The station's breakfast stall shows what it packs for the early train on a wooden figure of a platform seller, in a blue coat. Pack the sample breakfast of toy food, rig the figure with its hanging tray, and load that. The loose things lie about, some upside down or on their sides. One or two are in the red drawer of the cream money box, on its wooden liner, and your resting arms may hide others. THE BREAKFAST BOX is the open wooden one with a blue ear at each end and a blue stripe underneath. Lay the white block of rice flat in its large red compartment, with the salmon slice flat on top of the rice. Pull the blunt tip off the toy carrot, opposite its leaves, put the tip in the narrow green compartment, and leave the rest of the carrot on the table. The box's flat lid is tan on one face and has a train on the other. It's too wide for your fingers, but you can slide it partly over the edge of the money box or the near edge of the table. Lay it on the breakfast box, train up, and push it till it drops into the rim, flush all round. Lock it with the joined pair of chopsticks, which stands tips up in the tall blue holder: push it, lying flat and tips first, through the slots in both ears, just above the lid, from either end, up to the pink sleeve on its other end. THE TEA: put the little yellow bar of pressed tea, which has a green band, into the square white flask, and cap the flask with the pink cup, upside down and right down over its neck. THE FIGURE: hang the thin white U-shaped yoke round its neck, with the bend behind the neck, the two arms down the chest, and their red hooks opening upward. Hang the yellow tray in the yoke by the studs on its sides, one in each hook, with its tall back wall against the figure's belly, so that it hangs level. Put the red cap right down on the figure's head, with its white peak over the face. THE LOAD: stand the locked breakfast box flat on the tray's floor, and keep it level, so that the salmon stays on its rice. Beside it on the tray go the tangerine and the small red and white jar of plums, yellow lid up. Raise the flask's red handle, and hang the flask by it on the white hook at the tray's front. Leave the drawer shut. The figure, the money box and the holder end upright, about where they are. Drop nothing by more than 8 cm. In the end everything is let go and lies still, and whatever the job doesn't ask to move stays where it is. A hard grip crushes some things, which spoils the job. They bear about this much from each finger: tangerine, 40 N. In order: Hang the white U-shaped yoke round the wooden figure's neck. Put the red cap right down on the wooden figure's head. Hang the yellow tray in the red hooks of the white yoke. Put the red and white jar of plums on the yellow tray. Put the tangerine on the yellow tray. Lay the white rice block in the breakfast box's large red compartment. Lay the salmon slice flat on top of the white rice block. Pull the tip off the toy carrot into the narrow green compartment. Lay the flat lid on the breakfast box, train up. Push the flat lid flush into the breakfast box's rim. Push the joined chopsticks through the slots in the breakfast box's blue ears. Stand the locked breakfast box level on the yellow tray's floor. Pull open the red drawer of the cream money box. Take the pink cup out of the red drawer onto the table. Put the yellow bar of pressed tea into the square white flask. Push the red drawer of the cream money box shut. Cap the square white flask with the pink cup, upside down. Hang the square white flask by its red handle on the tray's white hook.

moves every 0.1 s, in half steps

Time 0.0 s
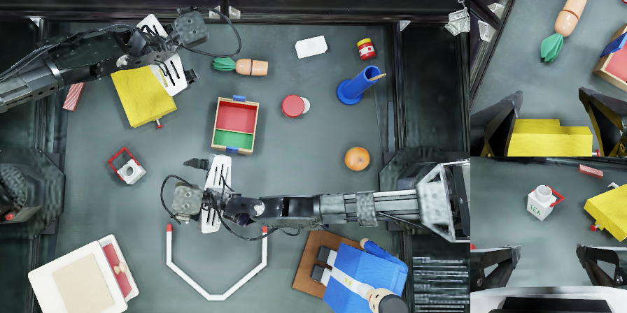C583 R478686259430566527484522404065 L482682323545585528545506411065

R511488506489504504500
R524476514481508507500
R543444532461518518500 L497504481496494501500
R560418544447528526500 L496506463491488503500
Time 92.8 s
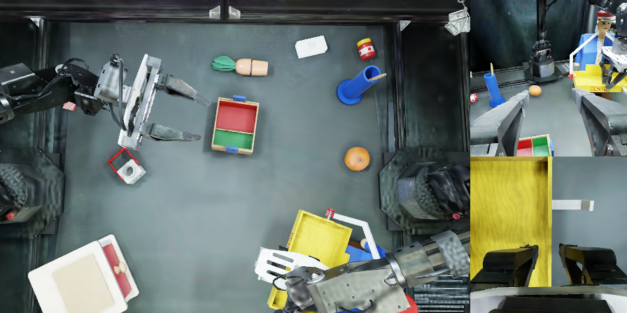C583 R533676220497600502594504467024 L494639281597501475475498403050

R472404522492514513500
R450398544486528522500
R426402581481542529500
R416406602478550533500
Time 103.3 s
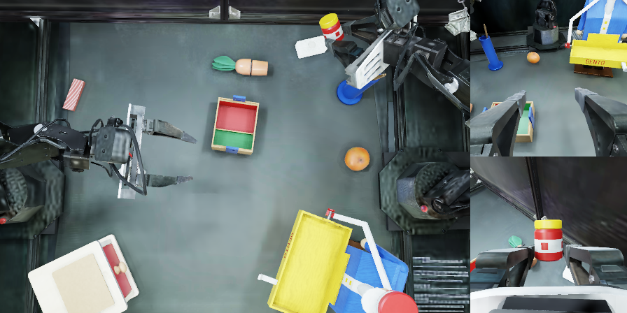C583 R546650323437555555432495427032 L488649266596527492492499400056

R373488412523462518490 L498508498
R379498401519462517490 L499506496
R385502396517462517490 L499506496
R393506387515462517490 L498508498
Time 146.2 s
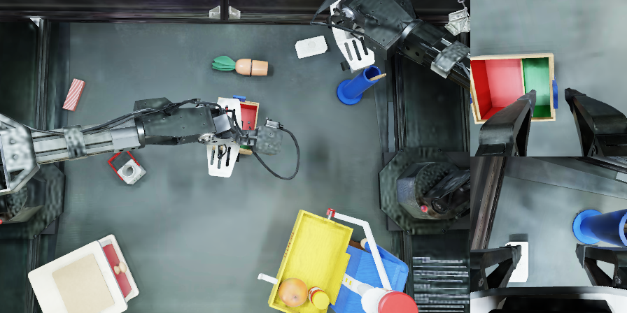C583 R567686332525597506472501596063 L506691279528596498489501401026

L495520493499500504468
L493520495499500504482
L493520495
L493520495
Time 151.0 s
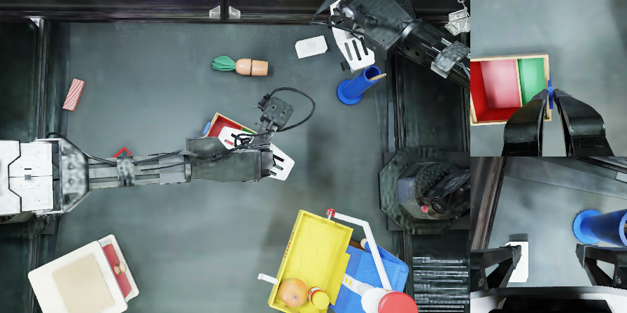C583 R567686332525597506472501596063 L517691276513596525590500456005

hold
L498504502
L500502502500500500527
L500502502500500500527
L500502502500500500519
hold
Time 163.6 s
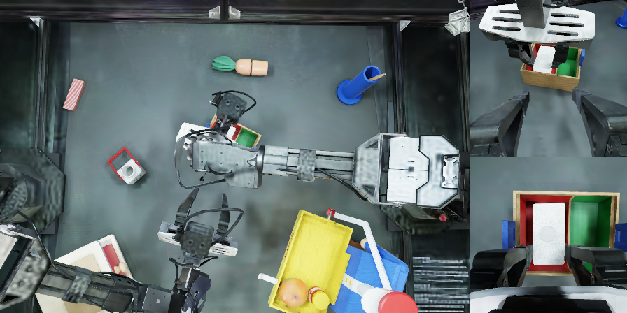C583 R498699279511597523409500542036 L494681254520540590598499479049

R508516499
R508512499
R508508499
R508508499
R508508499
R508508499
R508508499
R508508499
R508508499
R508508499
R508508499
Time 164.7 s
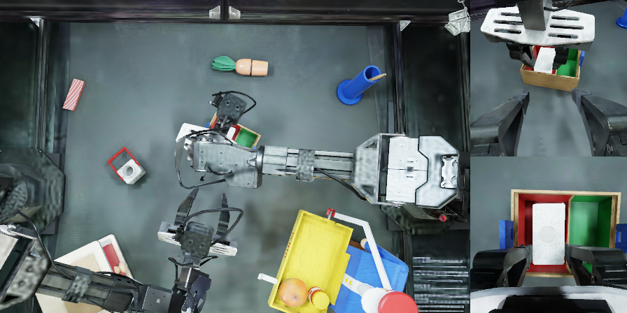C583 R498699279511597523409501542036 L494681254520539590598499479049

R508508499
R506506501
R504502501
hold
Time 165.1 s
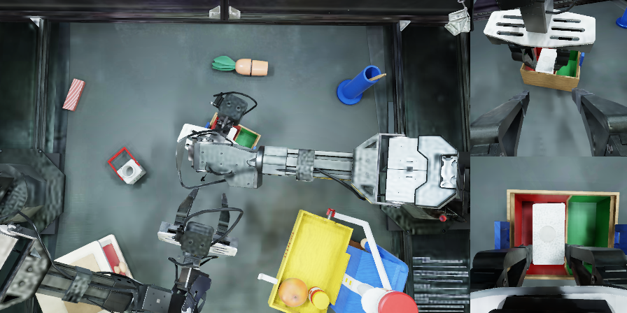C583 R499700279512597523409501543036 L494681254520539590598499479049

R502500500500500500514
R502502500500500500509
R502500500500500500505
R500498500
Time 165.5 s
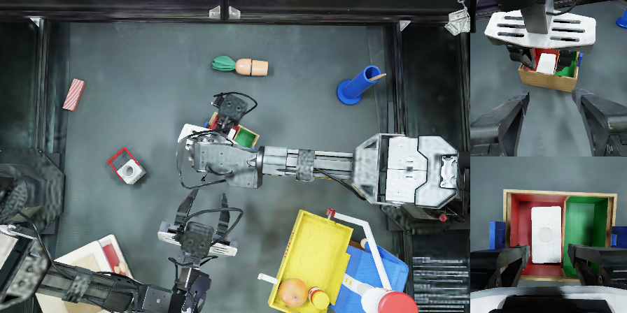C583 R499701279512597523409501542044 L494681254520539590598499479049

hold
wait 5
R500490502 L484500510496500501500
R500482502 L470498519491500503500
R498460502 L435486540479500503500
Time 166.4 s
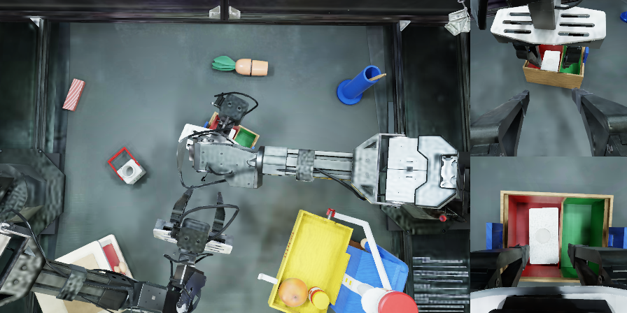C583 R500700279514596523410503543044 L490682255520543588597501478049

R496438501 L405478561469500503500
R502410523496512510500 L379476579464500506500
R511392546493526517500 L371480584462500508500
R525398583490546525505 L365492583460502510500
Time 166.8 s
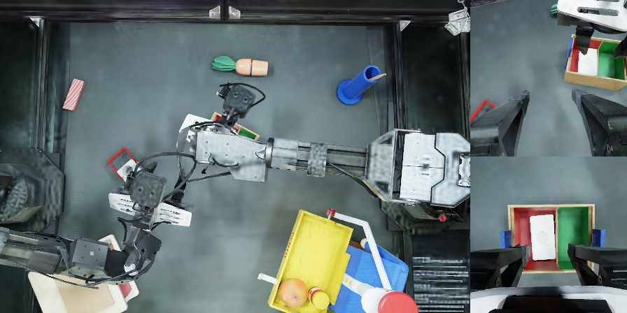C583 R501688282512597519414501550045 L469678268518561577597501476049

R538416612487560530505 L365502581460502510500
R551444620487566532506 L365516579460500510500
R558466615485568530500 L365526579460500510500
R561480607485566530505 L368538577462500510500
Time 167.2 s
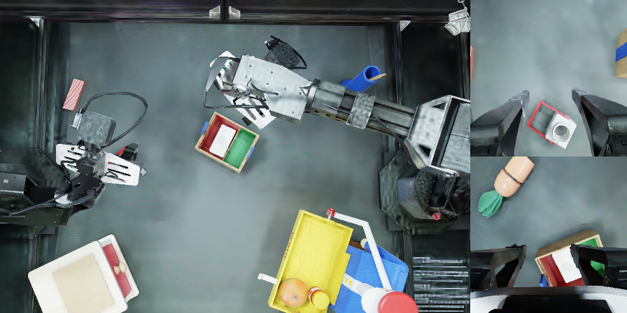C583 R510680302500600508441494580052 L445680282515579559596502473049

R565490600485564530500 L370546574462498510500
R569502599485566532505 L375558571462498508500
R571512595485566532500 L377564569462498508500
R571532585485562528505 L383564568463496506500
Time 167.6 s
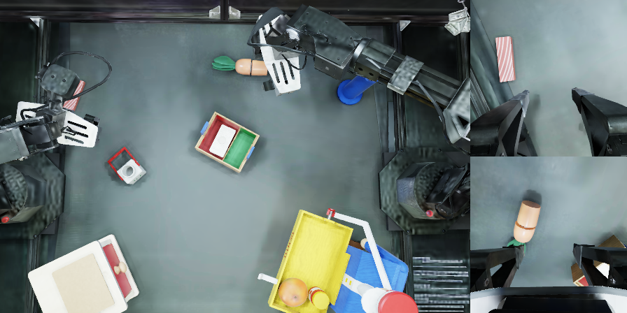C583 R522682319485599502478495597058 L422689294509591540595503470049

R567546576488556526500 L390562565465494504500
R548542553491542519500 L419548547473492502500
R531528535493528515500 L446536532480492501500
R514512514496514510500 L480520513488496498500
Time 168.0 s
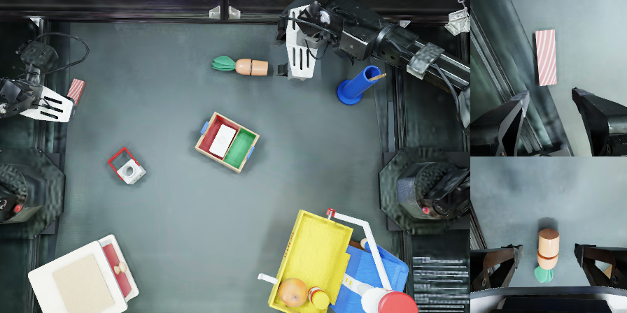C583 R530689328475597501502499600060 L407697301506597525596502471049

R507502507499508504500 L496510510494496497500
R504498503 L505502509
R503496505 L505500509
R502496502 L505500509
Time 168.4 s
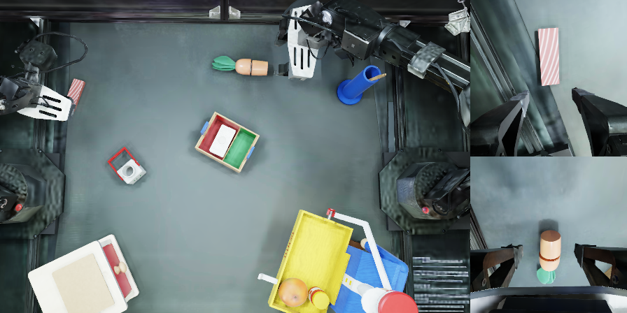C583 R530690328475597501503499600060 L407698301506597524596501472049

R503496505 L503500509
R503496505 L503500509
R503496505 L505498509
R502496502 L505500509
R502496502 L505500509
R503496505 L505500509
R503496505 L505498509
R503496505 L505500509
R501496504 L505500509
R502496502 L505500509
R502496502 L505500509
R504498501 L505500509
R502496502 L505500509
R502496502 L505500509
R502496502 L503498509
R502498502 L503498507
R502498502 L505498509
R502496502 L503498507
L503498507
L503498507
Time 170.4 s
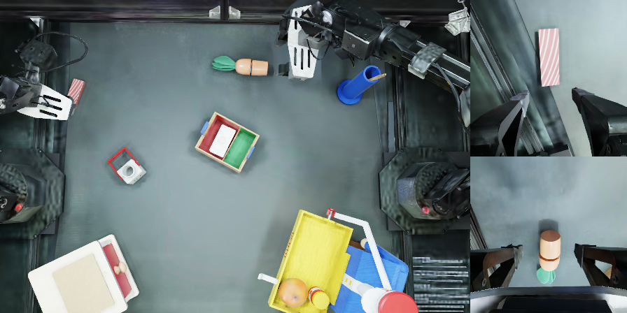C583 R530689328475597501503499600060 L407698301506597524596500472049

R501496504 L505498507
R504498503 L503498507
L503498507
L503498507
L503498507
L501498504
L503498505
L502508511
L502520514
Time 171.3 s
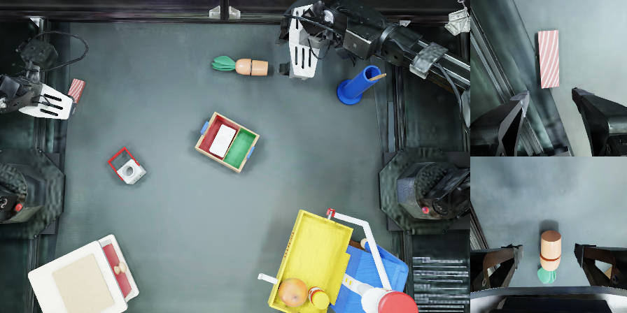C583 R530689328475597502504499600060 L407699302507597524596500472049

L501526518
L502526514
L500524510
L499520506
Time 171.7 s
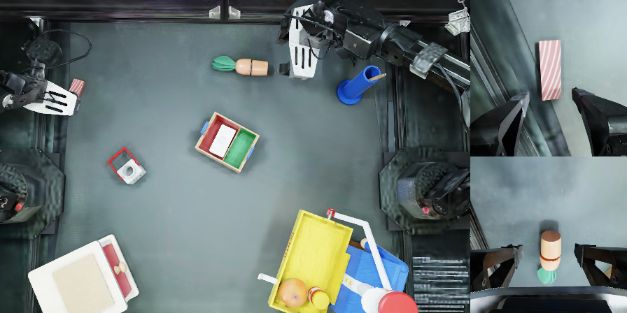C583 R530689328474597502504499600060 L408702305507597524596500473049

L499520504
L496516501
L498516500
L498518500
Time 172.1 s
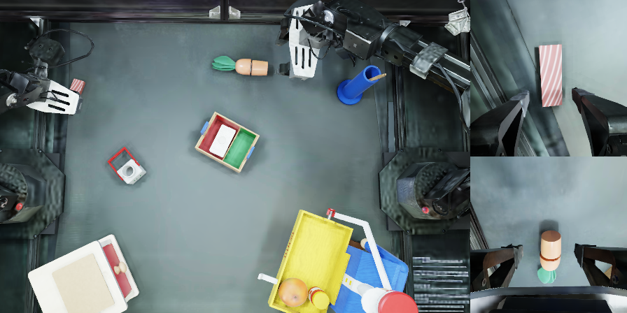C583 R531689328474597502504499600060 L408704306507597525596500472049

L496518499
L496512497
L497508495
L497506495
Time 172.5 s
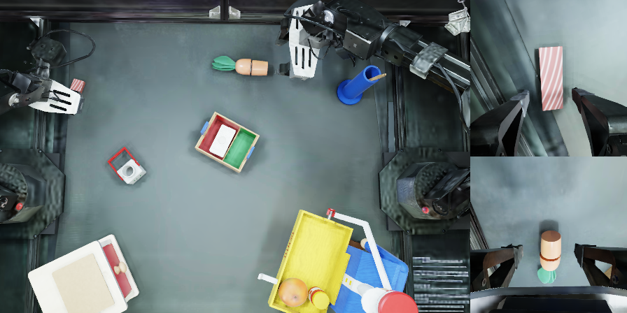C583 R531689328474597502504499600060 L408705306507597525596500472049

L497506495
L497506495
L497504495
L495504495
L497506495
L497506495
L497504495
L497504495
L497504495
L497506493
L497506495
L497504495
L497504493
L497504495
L497506495
L497506495
L497504495
L497504493
L497504495
L497506495
L497506495
L497504493
L497508493
L495512493
L497516495
L497520495
L497520495
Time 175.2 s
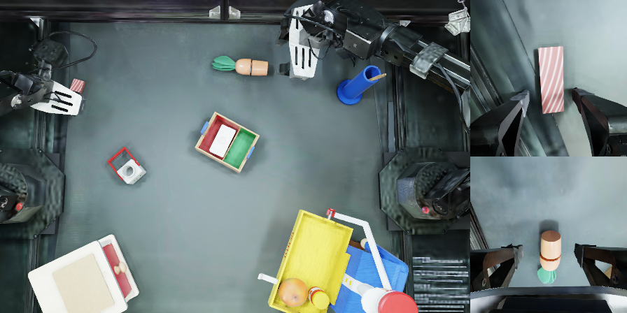C583 R531689328474597502504499600060 L408707306507597525596500472049

L497520495
L497520493
L500500500500500500500
L500500500
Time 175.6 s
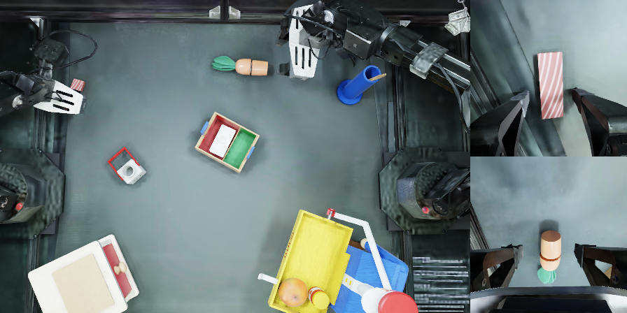C583 R531689328474597502504499600060 L409708308508596527596500472049

hold
hold
L500500498
hold
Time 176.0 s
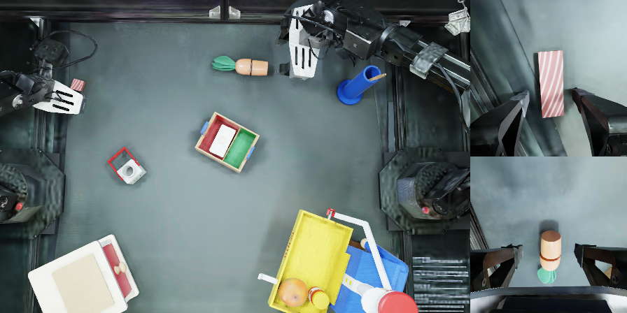C583 R531689328474597502504499600060 L408708307508596526596500472049

L502498500500500498464
L502498500502500498464
L500500502502500500477
L500500500500498500490
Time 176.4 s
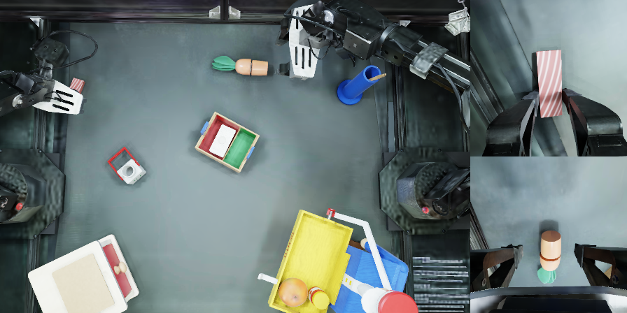C583 R531689328474597502504499600060 L408708308508596526596500471025

L500500498500498500490
L500500500500498498490
hold
hold
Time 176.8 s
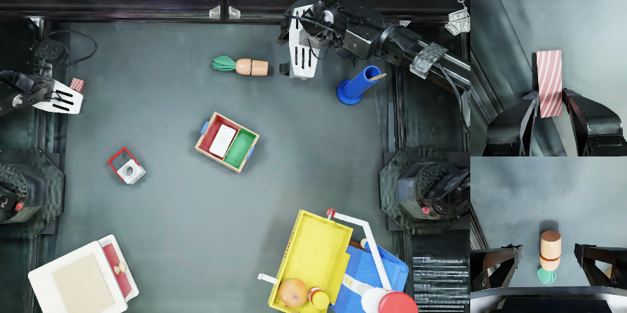C583 R531689328474597502504499600060 L409708308508596526596500472025

hold
hold
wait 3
L499486494
L499470492498500502490
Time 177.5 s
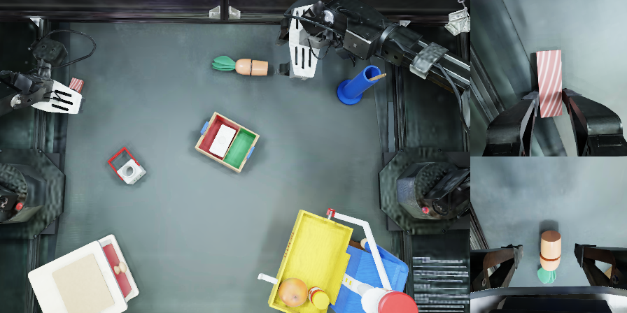C583 R531689328474597502504499600060 L408706307508596526596499473025

L498438489495500503490
L499410492
L507376495
L512356498
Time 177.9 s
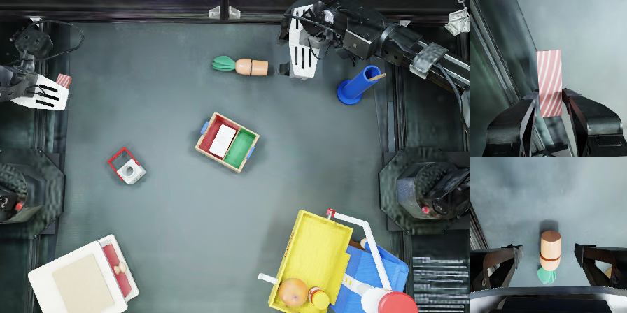C583 R531689328474597502504499600060 L407694305506597524596500474025

L544354491500504500490
L572360481500506500490
L612398470502510500490
L636430462504510499490
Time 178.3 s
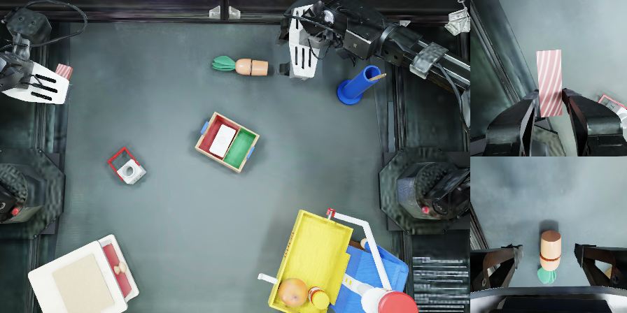C583 R531689328474597502504499600060 L420671301507597524596500472025

L651464456504512499490
L655482457502510500490
L655490457502510500490
L655492457504510499490
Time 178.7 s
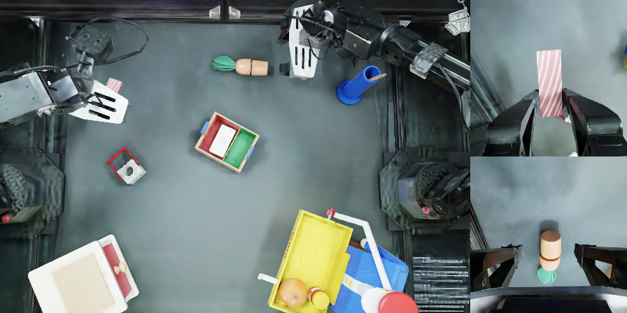C583 R531689328474597502504499600060 L446669294507597524595501467025

L658490453504510499490
L658490453504508499490
L658490451504508499490
L656488451505508497490
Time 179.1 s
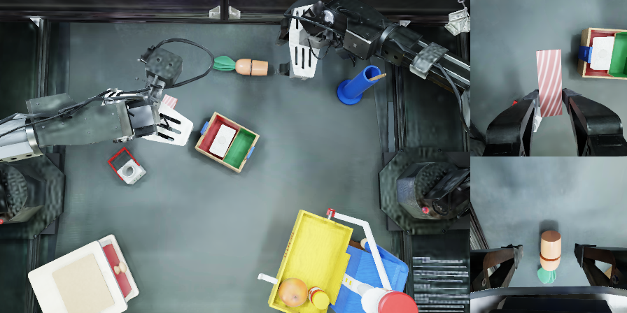C583 R531689328474597502504499600060 L473669286508597524593502463025

L650508452505508497490
L644526453503508496490
L599572466503506496490
L560608480503504494490
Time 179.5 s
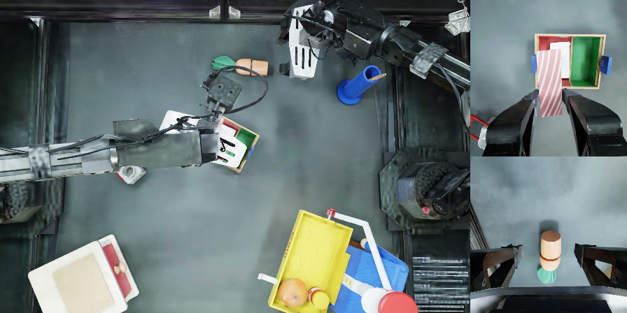C583 R531689328474597502504499600060 L493680280509597525591502459025

L530600491503502494490
L511580494
L505538495
L505510495
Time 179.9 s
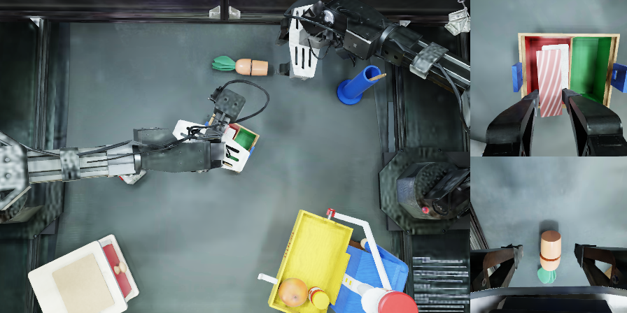C583 R531689328474597502504499600060 L495693280510596525591502459025

L505494495
L503492494
L503490494
L503490494
L505488495
L505488495
L505490495
L503490494
L505488495
L505488495
L505488495
L505488495
L503488494
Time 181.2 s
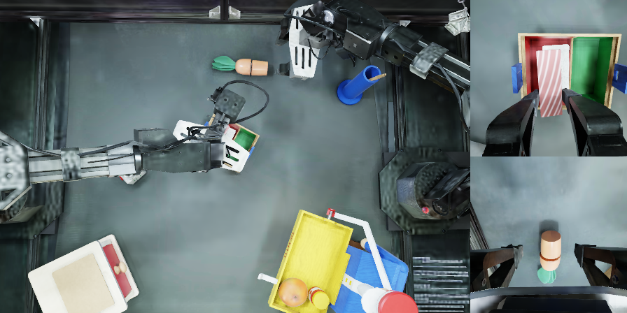C583 R531689328474597502504499600060 L495694280510596525591502459025

L505488495
L505490497
L505490497
L505490497
L505490497
L505490497
L504488499
L505488497
L504490499
L505490497
L504492499
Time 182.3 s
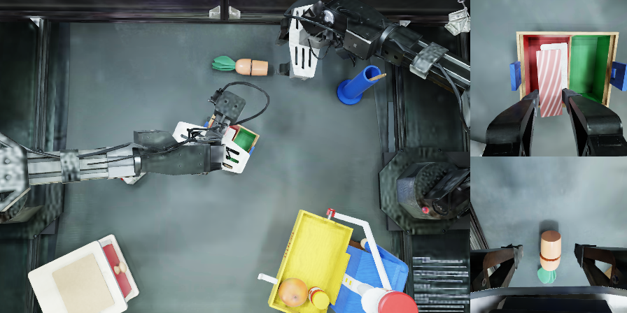C583 R531689328474597502504499600060 L495693279510596526591502459025

L502494500
L502494502
L502494500
L505494507496500499490
L511494510492500501490
L510504512490500500490
